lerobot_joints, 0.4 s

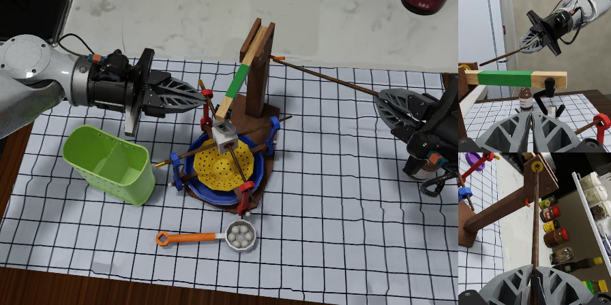R joints -38 9 21 -125 21 -9 7, 441 -220 274, 72 60 -35, 54 -18 82, 5. L joints 2 -37 24 -79 -84 -27 -64, 432 64 246, -6 -99 -11, -100 6 -6, 0. Camera 88 -12 806, 42 3 -91, 8 -100 0
{"right_j1.pos": -38.2, "right_j2.pos": 8.8, "right_j3.pos": 21.1, "right_j4.pos": -125.3, "right_j5.pos": 20.7, "right_j6.pos": -9.4, "right_j7.pos": 6.6, "right_grip.pos": 7, "left_j1.pos": 2.2, "left_j2.pos": -36.6, "left_j3.pos": 24.1, "left_j4.pos": -78.9, "left_j5.pos": -84.4, "left_j6.pos": -27.3, "left_j7.pos": -64.2, "left_grip.pos": 0}

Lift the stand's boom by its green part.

{"right_j1.pos": -38.2, "right_j2.pos": 8.8, "right_j3.pos": 21.1, "right_j4.pos": -125.3, "right_j5.pos": 20.7, "right_j6.pos": -9.4, "right_j7.pos": 6.6, "right_grip.pos": 0, "left_j1.pos": 4.6, "left_j2.pos": -38.0, "left_j3.pos": 23.3, "left_j4.pos": -78.4, "left_j5.pos": -87.5, "left_j6.pos": -28.3, "left_j7.pos": -62.2, "left_grip.pos": 0}
